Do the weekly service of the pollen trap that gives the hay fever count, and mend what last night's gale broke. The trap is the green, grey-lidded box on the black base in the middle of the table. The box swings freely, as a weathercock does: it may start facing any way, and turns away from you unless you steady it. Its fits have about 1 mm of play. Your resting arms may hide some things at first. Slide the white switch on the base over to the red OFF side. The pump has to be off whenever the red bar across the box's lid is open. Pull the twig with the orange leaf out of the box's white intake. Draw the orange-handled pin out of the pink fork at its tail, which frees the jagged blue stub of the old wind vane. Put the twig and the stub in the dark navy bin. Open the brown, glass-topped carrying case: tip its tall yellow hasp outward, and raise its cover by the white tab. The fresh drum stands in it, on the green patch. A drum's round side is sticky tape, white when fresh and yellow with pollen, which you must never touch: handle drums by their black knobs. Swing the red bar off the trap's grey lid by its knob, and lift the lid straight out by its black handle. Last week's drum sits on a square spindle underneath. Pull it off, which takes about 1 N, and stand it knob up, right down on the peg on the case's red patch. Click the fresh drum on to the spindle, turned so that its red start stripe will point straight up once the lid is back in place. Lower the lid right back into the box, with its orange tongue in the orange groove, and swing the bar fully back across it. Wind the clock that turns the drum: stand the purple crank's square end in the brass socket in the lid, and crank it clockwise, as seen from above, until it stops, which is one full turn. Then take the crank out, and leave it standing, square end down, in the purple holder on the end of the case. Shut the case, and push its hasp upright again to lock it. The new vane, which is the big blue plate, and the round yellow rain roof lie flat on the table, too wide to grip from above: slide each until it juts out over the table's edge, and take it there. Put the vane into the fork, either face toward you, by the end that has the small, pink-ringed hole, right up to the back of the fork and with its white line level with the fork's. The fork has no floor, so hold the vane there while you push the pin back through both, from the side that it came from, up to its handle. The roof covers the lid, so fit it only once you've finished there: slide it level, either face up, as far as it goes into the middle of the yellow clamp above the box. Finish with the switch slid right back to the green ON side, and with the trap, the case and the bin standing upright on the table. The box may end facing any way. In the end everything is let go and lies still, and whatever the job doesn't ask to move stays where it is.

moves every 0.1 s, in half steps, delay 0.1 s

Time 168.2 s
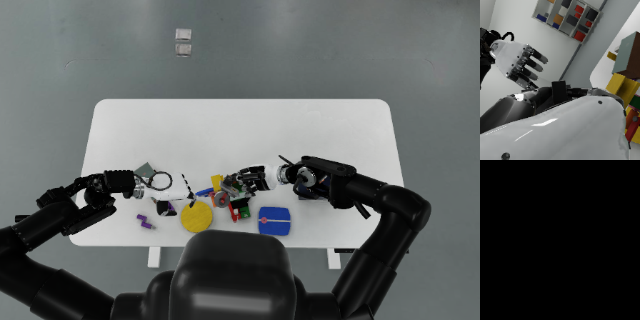C568 R485743333400502493498588547015e582680293 L454741308524586455587501549039e376674266

R503482516535488491490
R503484514535486491490
R503492516533486489490
R501494516533486489490
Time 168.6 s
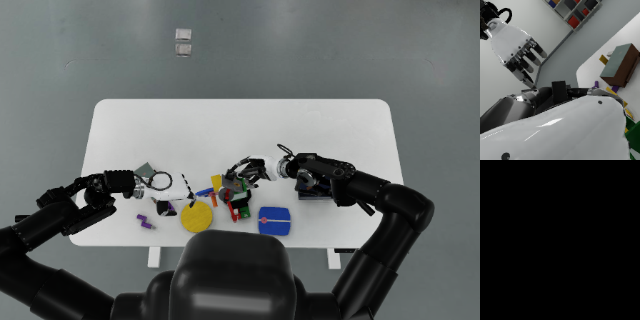C568 R486740336402512485499573568015e581676292 L454741308524586455587501549039e376674266

R501500514533486489490
R501504514533486489490
R501512512533486489490
R501514514533486489490
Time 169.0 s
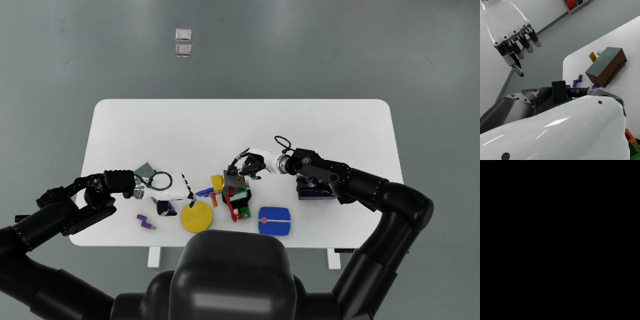C568 R486740339405525480496554584015e580674292 L454741308524586455587501549039e376674266

R501518512531486489490
R501522512533486489490
R503526514533486489490
R503530512531486489490
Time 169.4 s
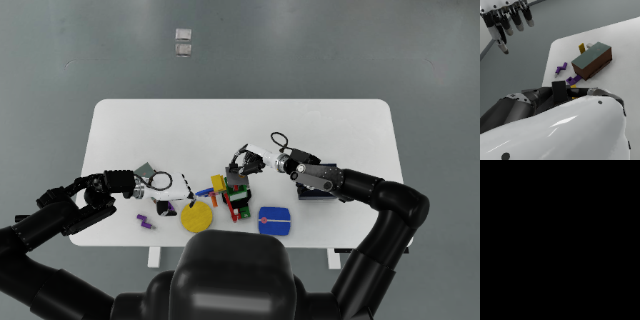C568 R487744342411539478490532594015e578675294 L454741308524586455587501549039e376674266

R503532512531488489490
R501530510527490492490
R499522506518492495490
R496518502510496497490
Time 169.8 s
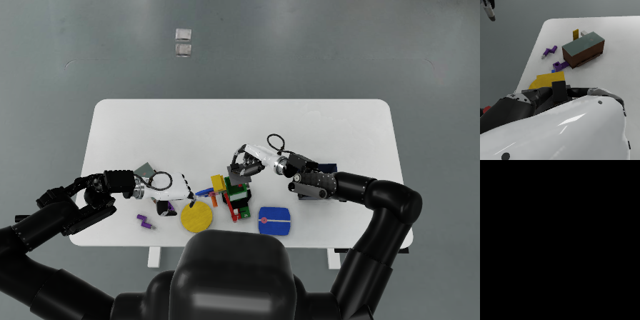C568 R488750344415549480484512598015e576677295 L454741308524586455587501549039e376674266

R494514502508498497490
R492516499506496498490
R490512499
R492512499
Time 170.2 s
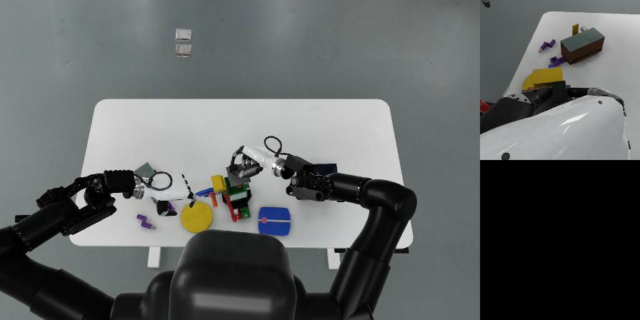C568 R487753345417552481481507598015e574679297 L454741308524586455587501549039e376674266

R492510499
R492508499
R496504498
hold
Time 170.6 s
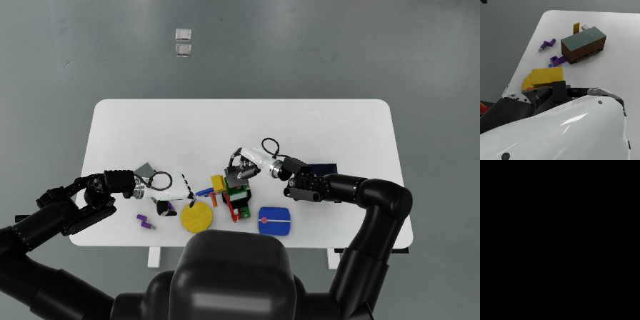C568 R485755344417552480481507598015e573680298 L454741308524586455587501549040e376674266

hold
hold
R498504500500504500490
R496506500
R496512496
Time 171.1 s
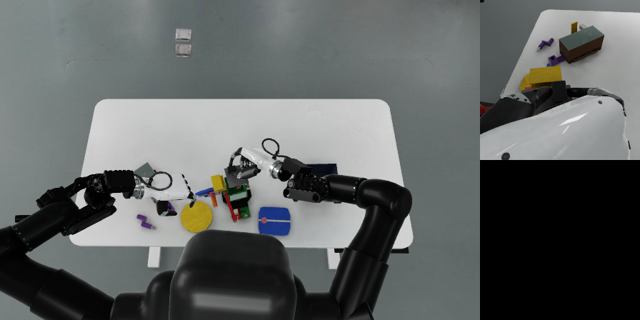C568 R485755344417552482483507598015e573680298 L454741308524586455587501549040e376674266

R496514498
R498510500
R500510502
R500512502
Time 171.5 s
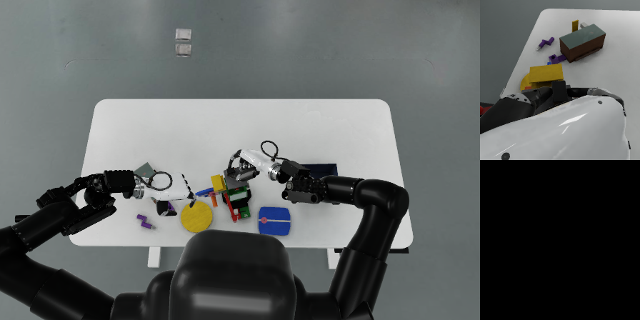C568 R485757344417552482483507598015e572682298 L454741308524586455587501549040e376674266

R500510500
R498510500
R498512502
R500508500
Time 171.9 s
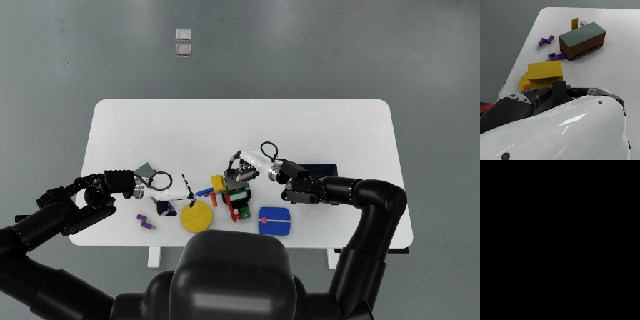C568 R484760344417552482483507598015e572683299 L454741308524586455587501549040e376674266

hold
hold
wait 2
R500512500502502500490
R498524500
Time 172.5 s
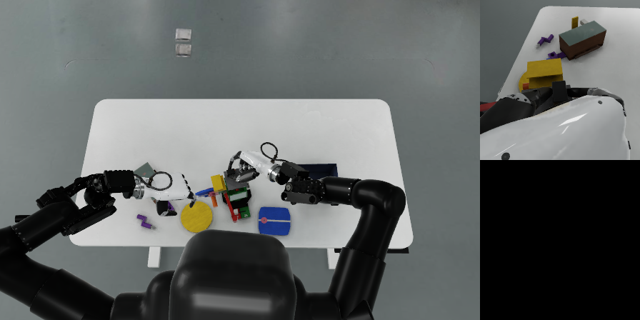C568 R485761344417552482483506598015e571684299 L454741308524586455587501549040e376674266

R496534498502502496490
R496532498503500492490
R496522498501500494490
R498518500
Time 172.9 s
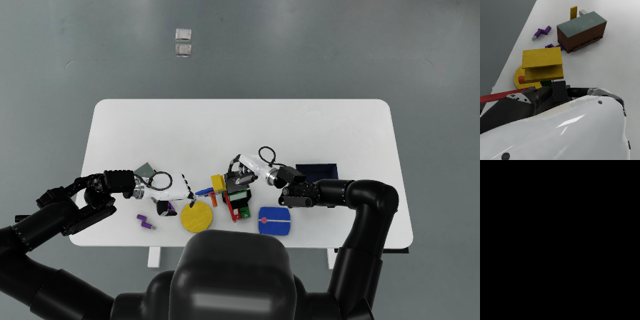C568 R484766344418555484484505599015e569687300 L454741308524586455587501549040e376674266

R500518500
R500518500500500498490
R498510500
R498510500
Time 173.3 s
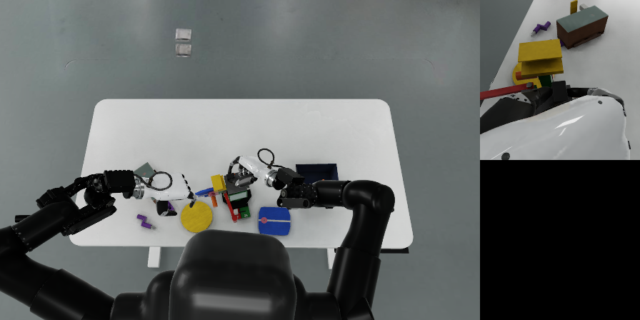C568 R484769344419556484484505599015e568689301 L454741308524586455587501549040e376674266

R500514500
R500510500
R500510500
R500510502e506518498
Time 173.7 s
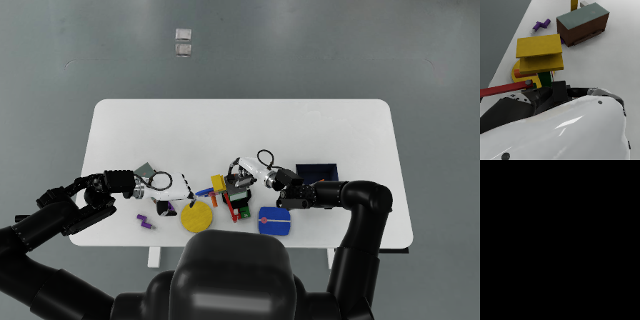C568 R484771344419556484484505599015e567690301 L454741308524586455587501549040e376674266

R500508502e508514497
R502504502
hold
hold
